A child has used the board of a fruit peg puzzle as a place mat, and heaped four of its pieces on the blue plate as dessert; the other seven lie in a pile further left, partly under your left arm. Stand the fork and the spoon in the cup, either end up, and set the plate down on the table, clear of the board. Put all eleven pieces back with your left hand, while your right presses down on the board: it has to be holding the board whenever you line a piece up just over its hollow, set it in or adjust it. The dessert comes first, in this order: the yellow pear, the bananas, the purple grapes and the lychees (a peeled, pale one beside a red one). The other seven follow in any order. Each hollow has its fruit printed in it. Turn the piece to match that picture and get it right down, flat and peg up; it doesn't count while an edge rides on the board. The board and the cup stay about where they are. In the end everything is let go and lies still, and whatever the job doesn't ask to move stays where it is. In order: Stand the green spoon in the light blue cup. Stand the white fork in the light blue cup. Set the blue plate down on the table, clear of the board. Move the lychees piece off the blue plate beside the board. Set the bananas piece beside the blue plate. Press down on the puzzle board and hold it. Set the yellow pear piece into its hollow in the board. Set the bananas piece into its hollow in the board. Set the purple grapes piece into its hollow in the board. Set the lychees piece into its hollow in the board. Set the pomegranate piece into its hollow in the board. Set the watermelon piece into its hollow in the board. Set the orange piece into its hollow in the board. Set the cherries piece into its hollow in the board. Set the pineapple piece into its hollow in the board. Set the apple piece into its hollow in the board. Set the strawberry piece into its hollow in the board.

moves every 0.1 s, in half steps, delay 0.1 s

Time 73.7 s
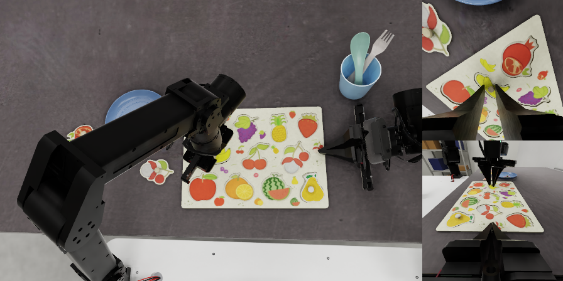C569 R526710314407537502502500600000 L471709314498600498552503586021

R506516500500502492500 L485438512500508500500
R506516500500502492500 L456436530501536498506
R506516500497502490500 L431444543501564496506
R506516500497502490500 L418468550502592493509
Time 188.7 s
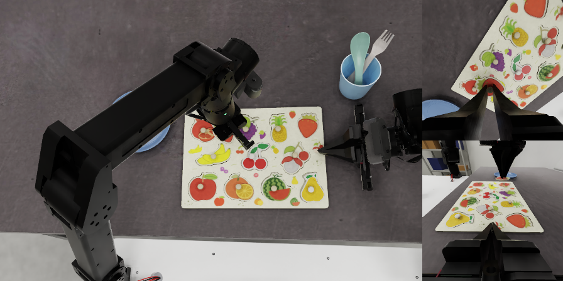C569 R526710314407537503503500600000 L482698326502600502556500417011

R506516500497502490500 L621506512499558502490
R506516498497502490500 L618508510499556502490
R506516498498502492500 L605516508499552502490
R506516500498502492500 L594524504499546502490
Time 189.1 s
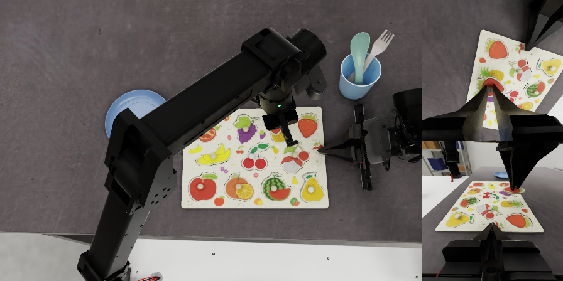C569 R526710314407537502503500600000 L507699329504600503523502403011

R506516500498502492500 L571534504497534505490
R506516498499502490500 L556542502497526505490
R506516498499502490500 L525540500497516505490
R506516500499502490500 L503536497497508503490
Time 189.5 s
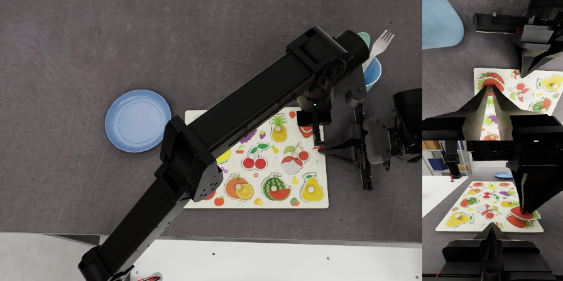C569 R526710314407537502503500600000 L522704330504600502503502400011

R506516500497502490500 L498522501
R506516498497502490500 L501510504
R506516498497502490500 L501504502
R506516500498502492500 L499504502
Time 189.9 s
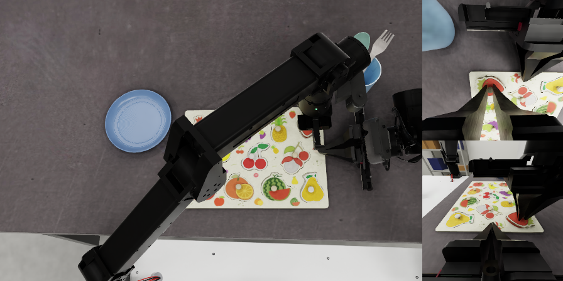C569 R526710314407537502503500600000 L522707330503600501501501400011

R506516498498502492500 L499504502
R506516498498502492500 L499506502
R506516500499502490500 L498506501
R506516500499502490500
R506516498497502490500
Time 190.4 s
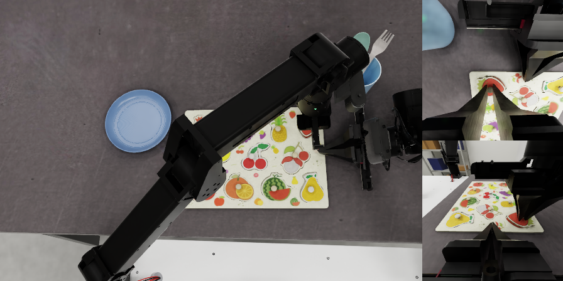C569 R526710314407537502503500600000 L522708330503600501500501400011

R506516500497502490500
R506516500497502490500
R506516498498502492500
R506516498500502492500
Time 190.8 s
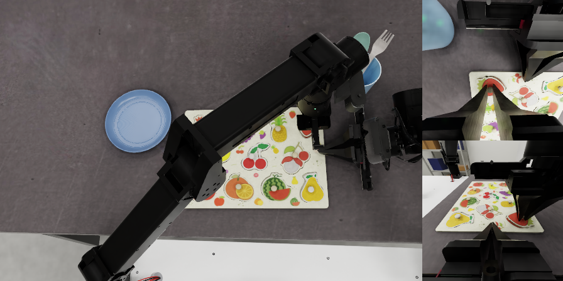C569 R526710314407537502503500600000 L522708330503600501500501400011

R506516500500502492500 L503496495
R506516500497502490500 L504494491
R506516498497502490500 L504496493
R506516498497502490500 L504502493
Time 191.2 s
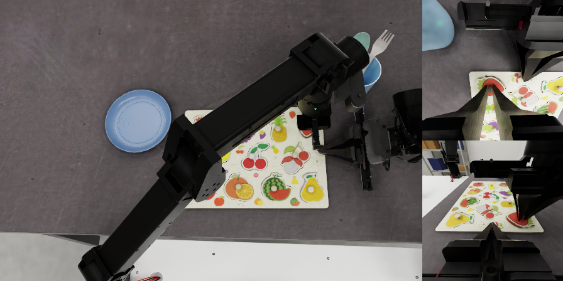C569 R526710314407537502503500600000 L522707330503600501500501400011

R506516500497502490500 L503508495
R506516498497502490500 L501510498
R506516498500502492500 L503508497
R506516500500502492500 L503508497
